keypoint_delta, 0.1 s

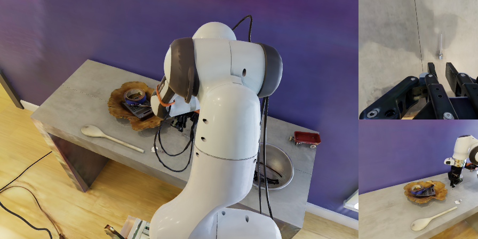R 6 946 725, 1 100 0, -51 0 -86, 21. Camera 988, 0 78 63, 100 1 0

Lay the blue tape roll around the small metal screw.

R452446533501501495492498490
